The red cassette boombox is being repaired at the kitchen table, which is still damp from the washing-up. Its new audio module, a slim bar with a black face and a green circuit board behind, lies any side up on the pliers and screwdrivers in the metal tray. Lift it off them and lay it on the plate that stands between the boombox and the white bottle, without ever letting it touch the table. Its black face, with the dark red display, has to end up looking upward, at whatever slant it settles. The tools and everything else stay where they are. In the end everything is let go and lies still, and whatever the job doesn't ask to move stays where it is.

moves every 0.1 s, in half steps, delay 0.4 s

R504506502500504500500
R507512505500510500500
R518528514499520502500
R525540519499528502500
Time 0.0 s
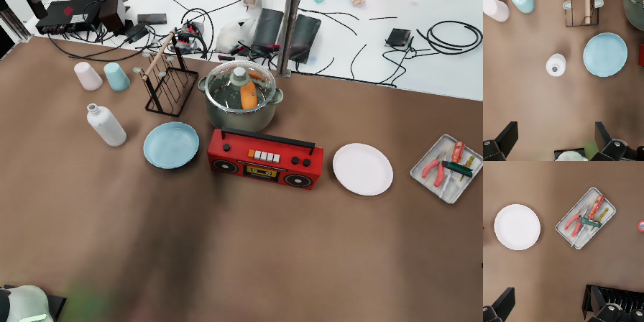C562 R638589324502600498600498493088e626522207 L395578369496599488596500470089e368523264

R533558524498540504500
R534566527500548504500
R538572528500550504500
R538572528499550502500
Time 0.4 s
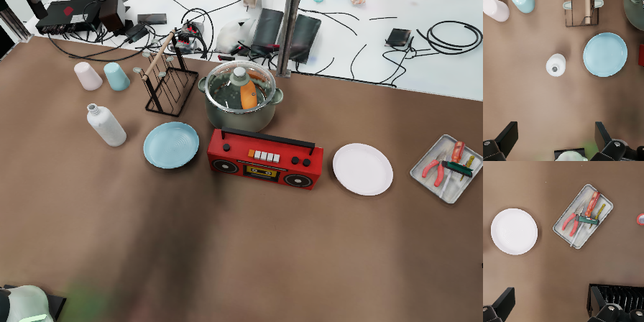C562 R640593325502600497598498482088e627522208 L395578369496599488596500470089e368523264

R534572527499552502494
R534572529500552504494
R535574525500552504491
R535576525498552504495
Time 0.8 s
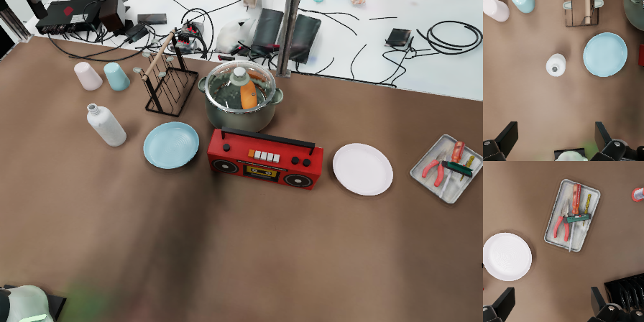C562 R648607331498600496586500448088e629525216 L395578369496599488596500470089e368523264

R529578525499550502491
R529578525501550503495
R528578522500552504491
R527578519500552504495
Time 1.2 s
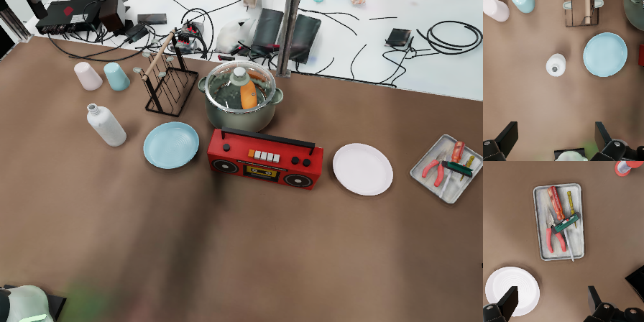C562 R656623336494600497558501419079e631529224 L395578369496599488596500470089e368523264

R522582520499552502492
R518582518499552502500
R513578512498546504492
R511570509501544503495
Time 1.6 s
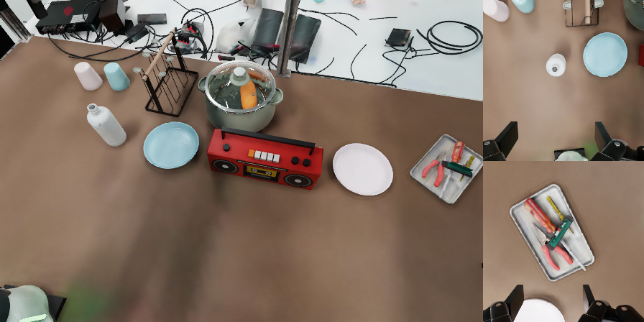C562 R662640340491600499522501402069e633534232 L395578369496599488596500470089e368523264

R506554507501536503492
R502546505500528500500
R501528503500518500500
R501518503500510500500
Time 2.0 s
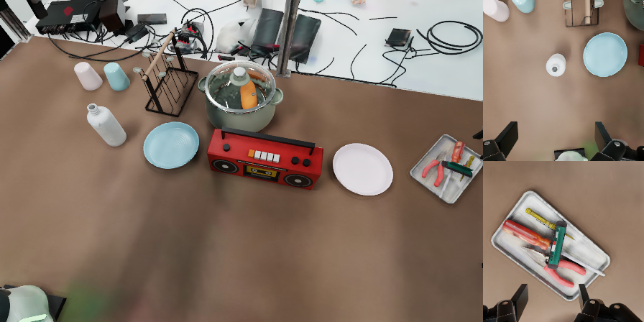C562 R666658343489599502484500401060e634540240 L395578369496599488596500470089e368523264

R500504500
hold
hold
hold
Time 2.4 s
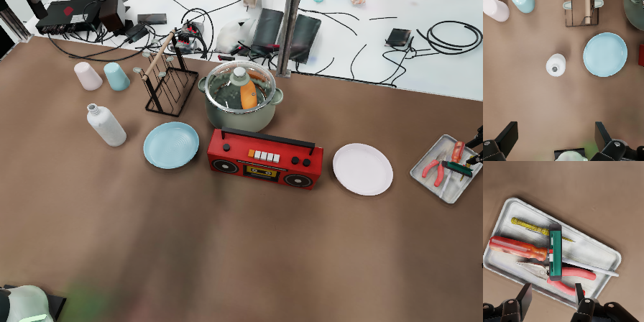C562 R666666344489599503467499406054e634543243 L395578369496599488596500470089e368523264

R500520500504500500494
R500540500508500497494
R500554500509500495489
R497544503506500496494
R497522503
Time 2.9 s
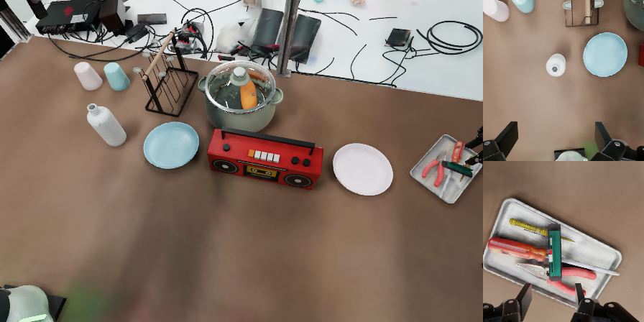C562 R666667344489599504465500406053e634543244 L395578369496599488596500470089e368523264

R499518502504500500494
R499520502504500500494
R499524502503500499495
R498518504
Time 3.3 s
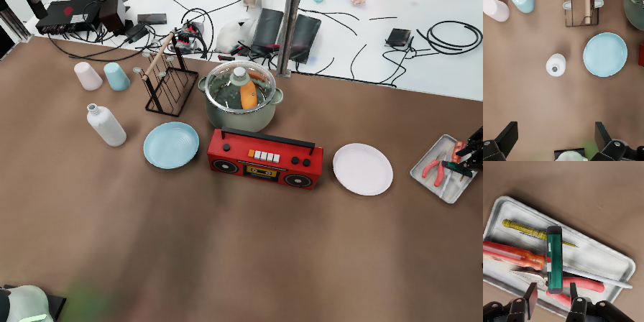C562 R666676344491599508465505406041e634545246 L395578369496599488596500470089e368523264

R498512504
R498512504
R499510502
R498508504
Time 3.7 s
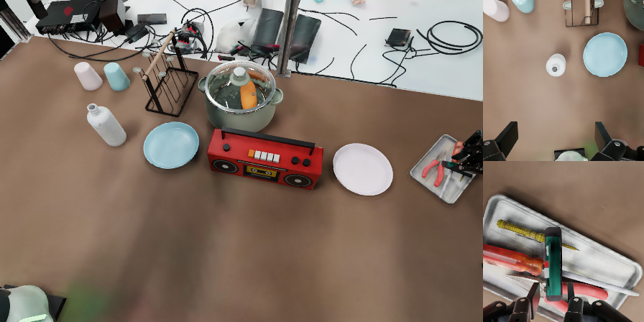C562 R666680344492599510465506406035e634547247 L395578369496599488596500470089e368523264

R498508504
R501508503
R501506503
R501500503502500501464
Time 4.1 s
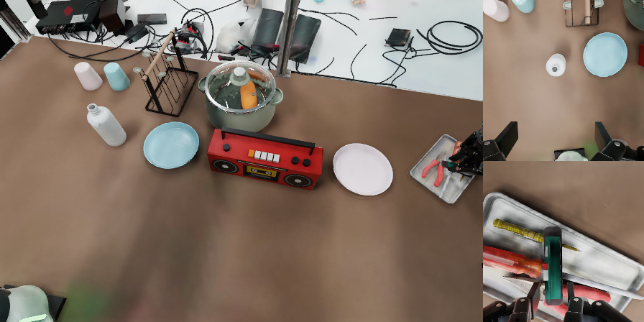C562 R665683345492599510465506407035e634548248 L395578369496599488596500470089e368523264

R499500502502500501464
R500500500500498500467
R500500500500498500477
R500500500500500500481
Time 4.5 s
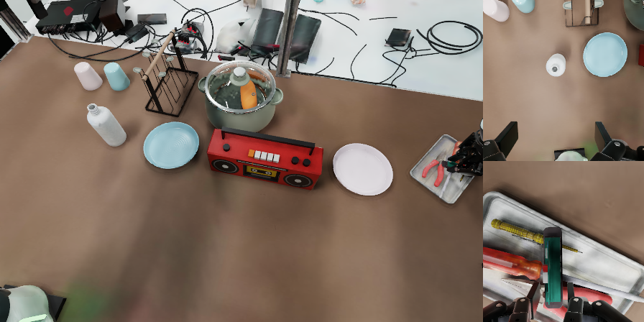C562 R665684345492599510465506407034e634549249 L395578369496599488596500470089e368523264

R500500500500500500481
R500500500500500500481
hold
R500494500 L505502498501502498500
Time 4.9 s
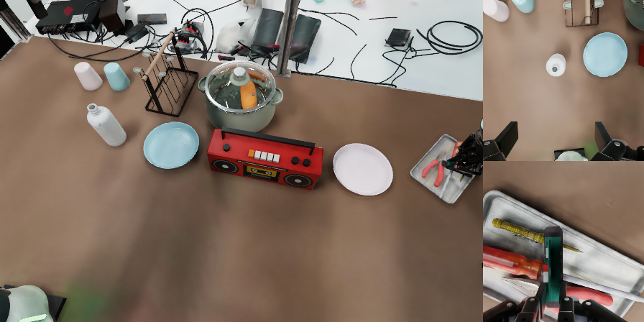C562 R665684345492599510465507406018e634549249 L395578369496599488596500470089e368523263

R500486500 L512504498502504494500
R498468499 L526510493505508487500
R497454497 L537514489507510483500
R495436496 L550520484509514478500
R493424495 L560522481511518472500
R485408494502502512490 L565524479513518469500
R479398494504502521490 L564524481513518469500
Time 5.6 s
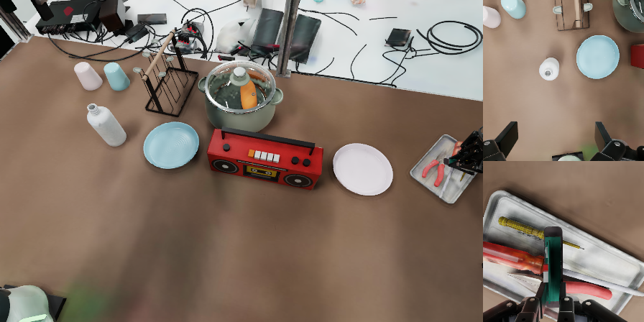C562 R665680345492599511466507406018e634547247 L399579369502599490594495466089e368522261

R466390493506500528490 L566526482512518470500
R453390494508500529490 L568526482510520470500
R431396495508502529490 L568522480511520468500
R425402493508502529490 L566520482513518469500
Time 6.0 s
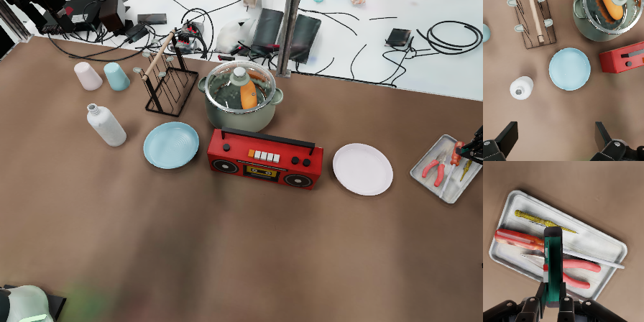C562 R663662345487598512464506407018e633539239 L412583365521598496586479453089e368520252

R413412491508502529490 L564522481513518469500
R409418491508502529490 L567522480512518470500
R399430489508502529490 L566522482513518469500
R393434491508502529490 L568520480513520469500
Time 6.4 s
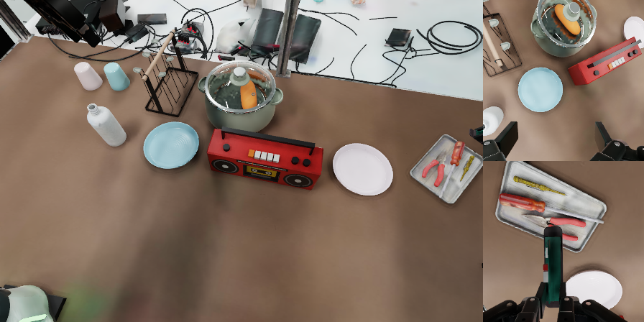C562 R652639344467593517462504408018e634531228 L427588361543590499571466439089e368520246

R390442490508502527490 L567520480513520469493
R388446489508502527490 L565518483510518470493
R386454488508502529490 L567520484510518470491
R385458492508502529490 L567520484513518469500
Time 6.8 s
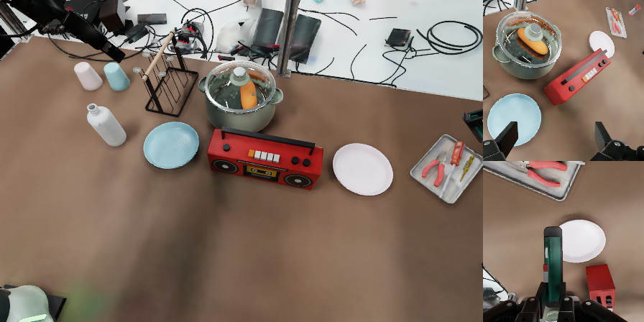C562 R632622343449583523460500408018e632526219 L441592357562579499552458426089e367520244

R383462491509502530490 L565518483513518469494
R383464491510504528490 L566518482513518469500
R383468489508504527490 L566516482511520468494
R381472490508504527490 L566518482510520470500
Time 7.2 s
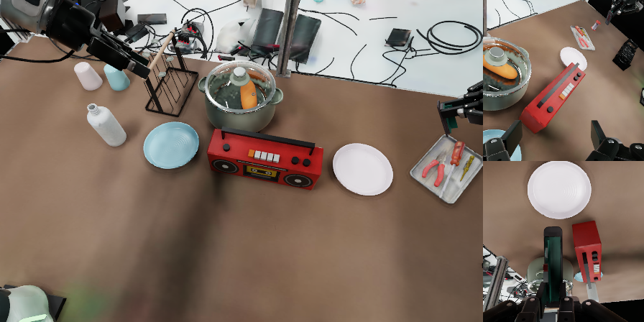C562 R607610340433569527460496409018e628523211 L456596353577563494530455416079e368520248

R380474492509504530490 L565516483510520470493
R380476492509504530490 L570512483511518468500
R382478493510504528490 L568514482511518468493
R382478493508504527490 L566514482512518470500
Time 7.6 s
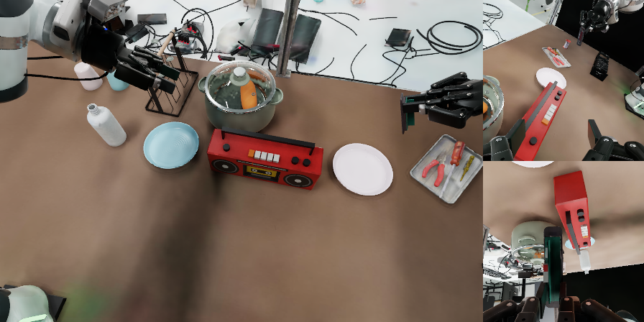C562 R582603338421552531459493409018e625522206 L470600348588545486507458409073e371521255

R380484492508504529490 L566512482512520470492
R381484495509504530490 L568510480511520468500
R391488497508504527490 L563510483509518471493
R398488497507502525490 L556508484511516474500
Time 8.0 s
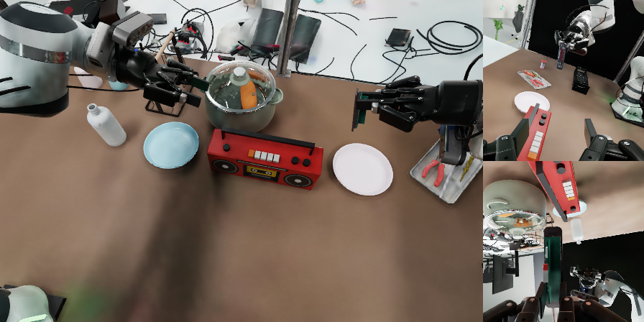C562 R556598336412533535459490409018e622522206 L484604343594525476485467407065e375525268

R420488500507502520490 L549500485506510485500
R437492500505504515490 L545502486500502494500
R462494502504504510490 L532502489
R473492502503502508490 L520500493
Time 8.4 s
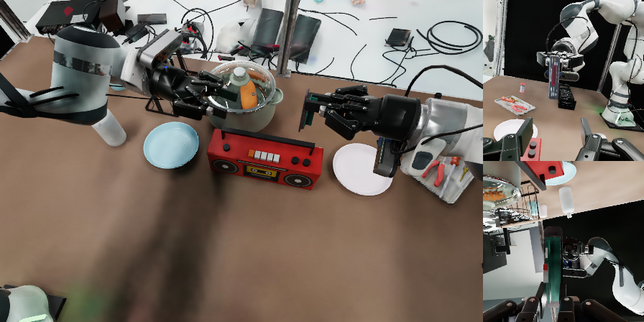C562 R531595333408513538461486409018e618523211 L498606338593507464465480408057e381532280

R492496503 L506502500
R498498504
hold
hold
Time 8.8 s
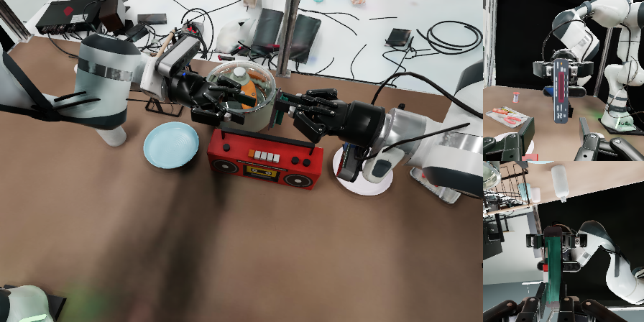C562 R519594332408503539461485409018e615525215 L506607335592503461462483409056e384535284

hold
hold
hold
hold
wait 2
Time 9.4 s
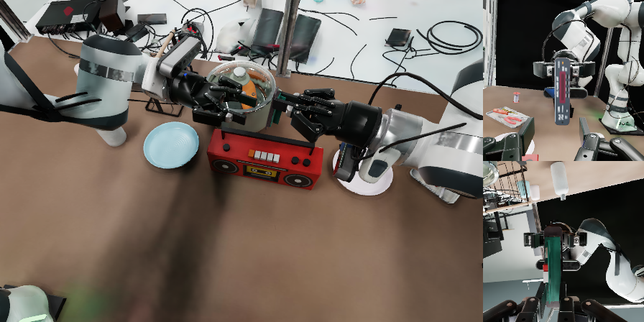C562 R518594333408501539461485409018e614525215 L506607335592503461462483409056e384535284

L515498491502500501495
L527496481502500501495
L524496484
L517498490
L511498494
L517500490
L518500492502500501495
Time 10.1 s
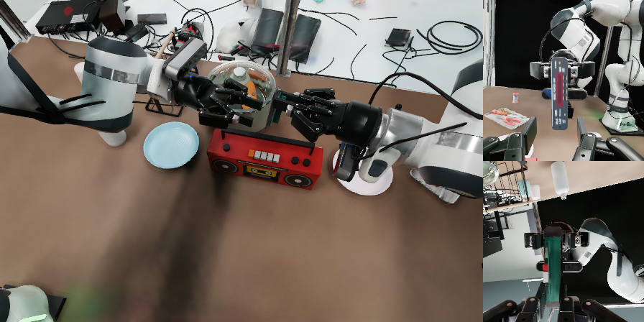C562 R518593333408501540461485409018e614525215 L510606333592504461462484409051e385535283

L513500495502500501495
L512500496
L508502497
L507500499
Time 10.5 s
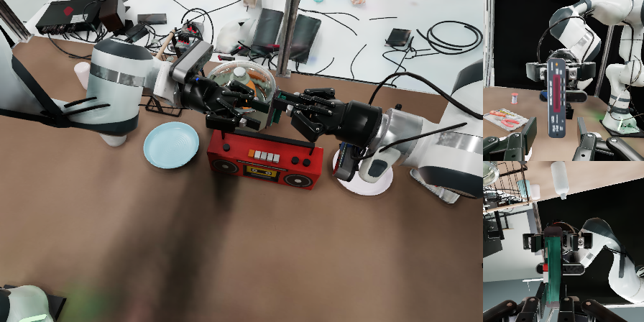C562 R518593333408501540461485409018e614525215 L513606331592504461462484409050e386535283

L507500499
L508500497
L505500498
L500500500500500500460
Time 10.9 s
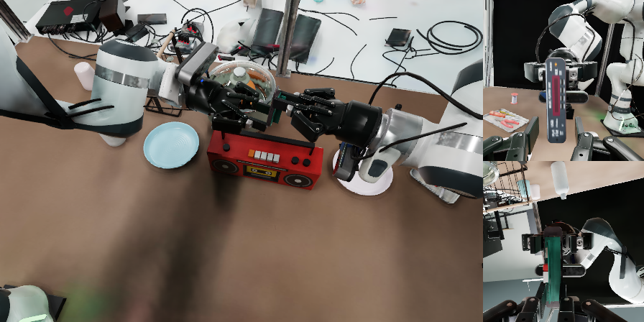C562 R518593333408501540461485409018e614525215 L516606330592504461462485409046e387536283

L500500500500500500460
L500500500500500500460
L500500500500500500467
L500500500500500500476
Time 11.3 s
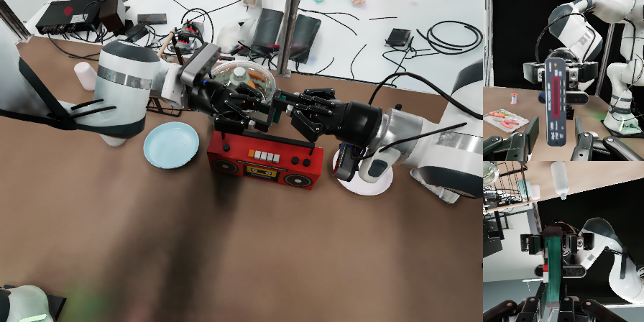C562 R518593333408501540461485409018e614525215 L517606330592504461462485409044e388536283

L500500500500500500478
L500500500500500500478
R500500500500500500536 L500500500500500500478
R500500500500500500536
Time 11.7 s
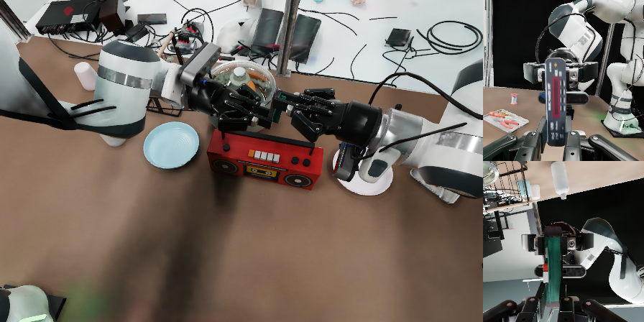C562 R518593333408501540461485409018e614525215 L517606330592504461462485409023e388536283

R508500497500500500540 L490500504
R516500493500500500532 L479498509
R536496486500500500523 L454494518
R550494479500500500515 L436492524
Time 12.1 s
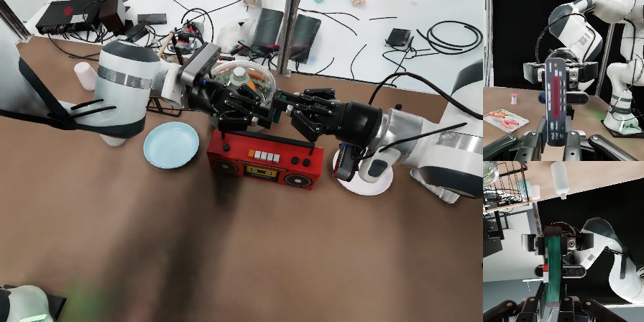C562 R518593333408501540461485409023e615525215 L517606330592504461462485409023e387536283

R572488477498498499506 L417490533514506512490
R581484477 L413492538528510522490
R583478482 L409484543532510528490
R576478483 L409492543530510527490
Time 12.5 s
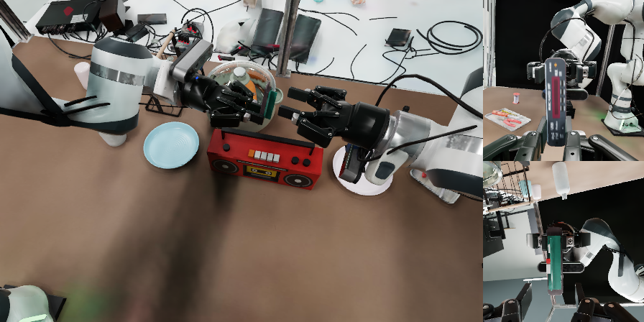C562 R523593332408501540460485410057e616524213 L511606333592504462463485408023e385535282

R557482487 L408500545532512528490
R549484492 L409498547532512528490
R529492492 L407500548530512527490
R517496494 L408504547531512525490
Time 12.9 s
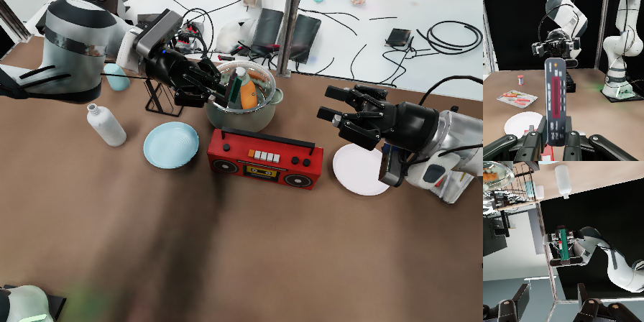C562 R539589328408501540460485409060e620522205 L492604342588526460459497409023e379531278

R507498494 L409514549531512525490
R503500497 L409520547532510528490
L414536547532510528490
L419546545533510526490
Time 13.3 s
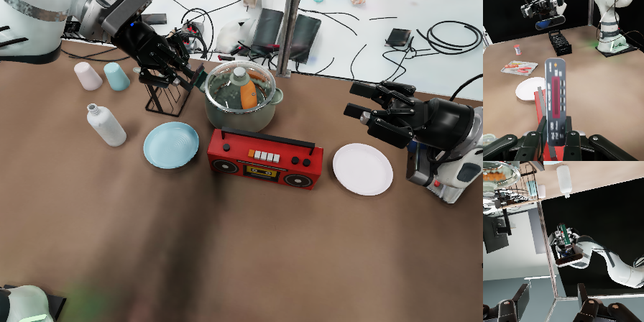C562 R548586327408501540461485409060e622521201 L472604353577552463451510413023e376528275

L430566539533510526490
L439580533533510526490
L457592521533510526490
L467598517533510526490
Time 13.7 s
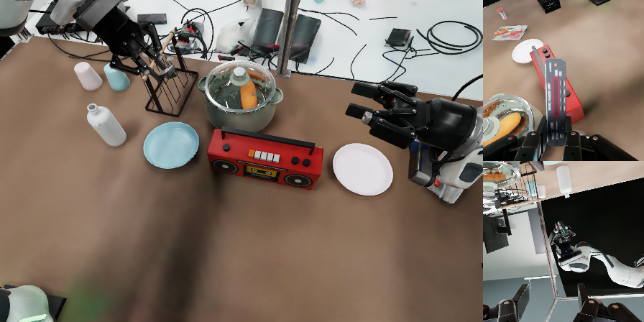C562 R548586327408501540461485409060e622521200 L453610364561574473441520421023e374527273

L478604511534510527490
L484602508534510527490
L489604506533510526490
L491602505533508526490
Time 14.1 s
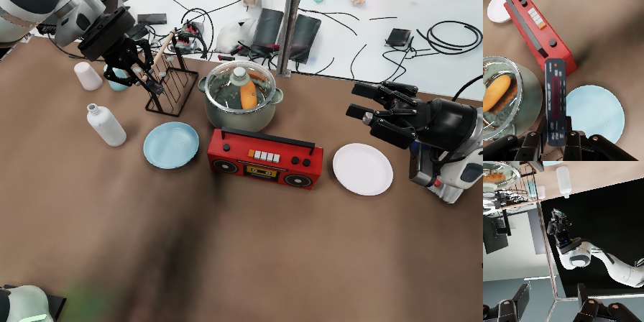C562 R549586327408501539461485409060e622521200 L442628371544589489431525432023e374527273

L496596505520504515490
L497588501507500505490
L495570507
L500554504
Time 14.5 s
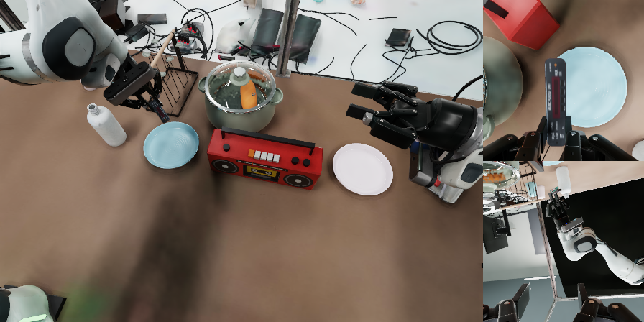C562 R549586327408501539461484409060e622521200 L439650373526596509421526445023e378529274

L504532500
L500520500
L499506502
hold
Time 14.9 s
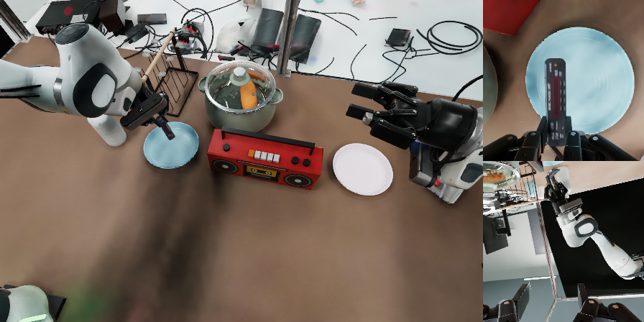C562 R548586327408501539461484409060e622521200 L438667373521597514419525447023e382533282

hold
hold
hold
L503520497
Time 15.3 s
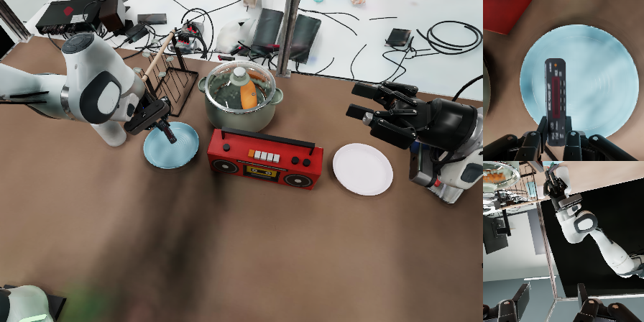C562 R548586327408501539461484409060e622521200 L438671373521597514419525447023e383535285

L507538494
L507548494
L503540497
L503520499
L502516501
L502516501
L500520500
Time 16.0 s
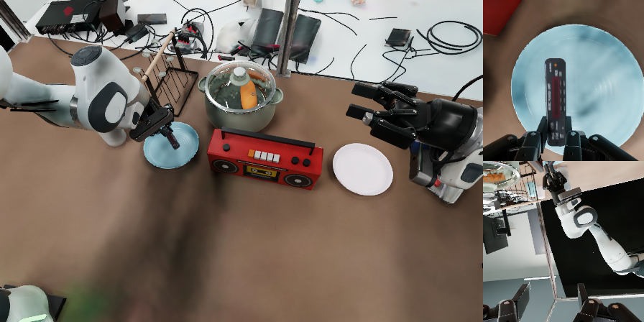C562 R548586327408501539461484409060e622521200 L439679372521597514419525447023e384538288

L502512501
L502508501
L502510501
L500516500
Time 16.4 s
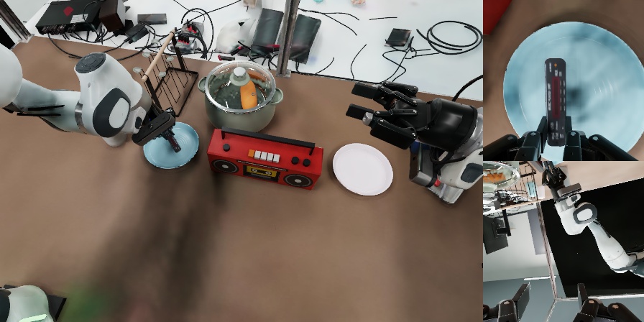C562 R549586327408501539461484409060e622521200 L439683372521597514419525447023e385540290

L501514503
L499508502
hold
hold
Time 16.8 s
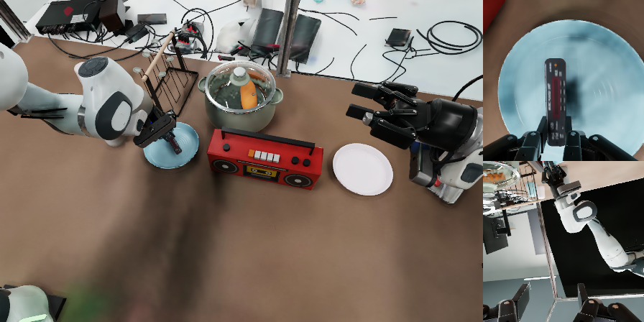C562 R549586327408501539461484409060e622521200 L439685372521597514419525447023e386542291

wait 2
L500502500500500500514
L500502500500500500511
L500500500500500500522
L500498500500500500515
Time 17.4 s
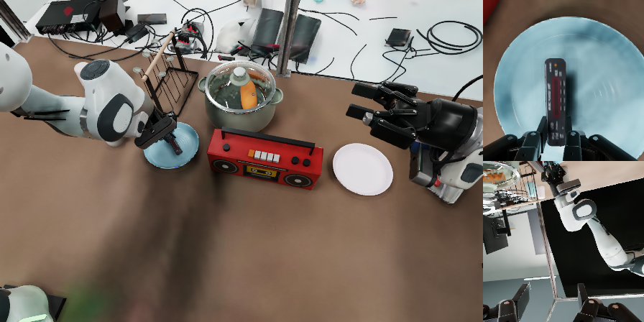C562 R549586327408501539461484409060e622521200 L439687372521597514419526447023e386543293

L500496500500500500522
L500498500500500500516
L501490498500500500513
L499482497500500500505
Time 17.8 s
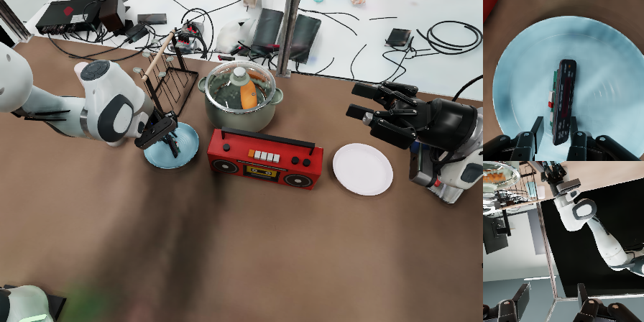C562 R549586327408501539461484409060e622521200 L439687372521597514419526447037e386543293

L497458497498500499507
L495442496
L491420494500498500506
L489410489
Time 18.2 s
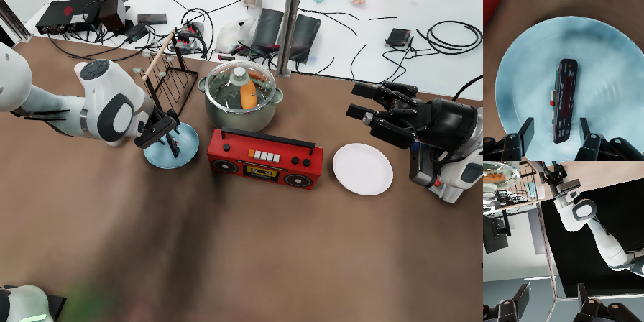C562 R549586327408501539461484409060e622521200 L439686372522597514419526447058e386542292

L486414486499500502507
L485422489
L487450495
L493472495
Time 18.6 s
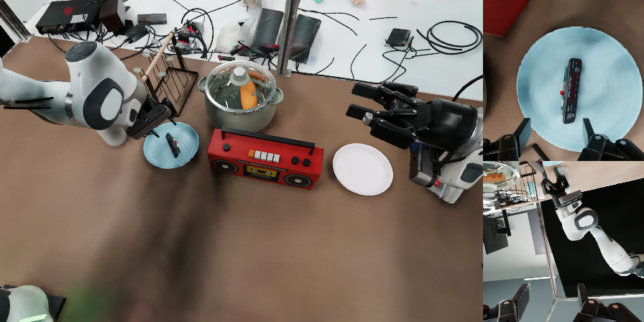C562 R549586327408501539461484409060e622521200 L439672372522596515420527447065e382535285

L498492495
hold
hold
hold
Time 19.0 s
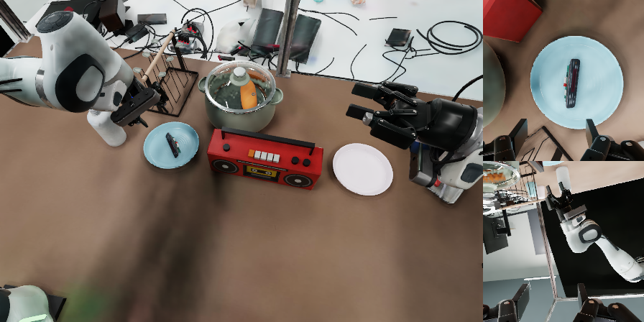C562 R549586327408501539461484409060e622521200 L436658370522597514419526447070e378529275

hold
hold
hold
hold
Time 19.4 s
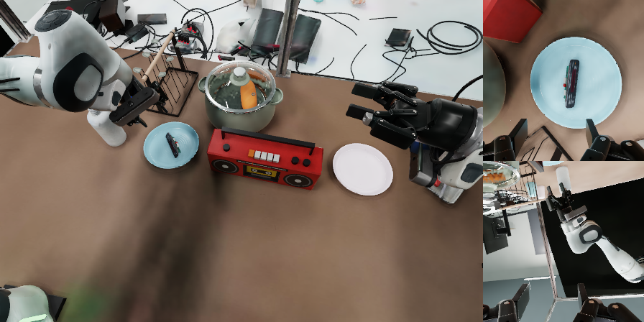C562 R549586327408501539461484409060e622521200 L436657370522597514419526447070e378528274

hold
hold
hold
hold
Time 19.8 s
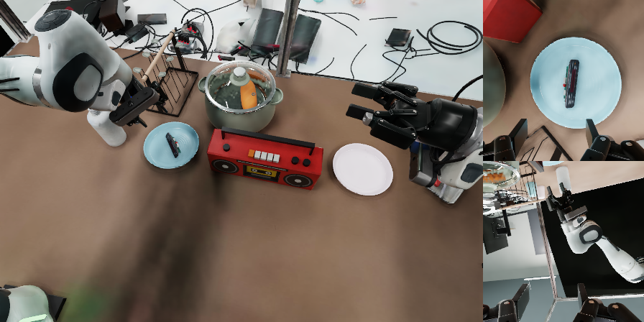C562 R549586327408501539461484409060e622521200 L436657370521597514419526447070e378528274

hold
hold
hold
hold
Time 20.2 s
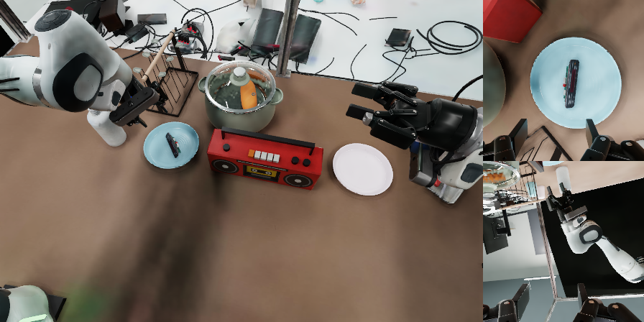C562 R549586327408501539461484409060e622521200 L436657370521597514419526447070e378528274

done
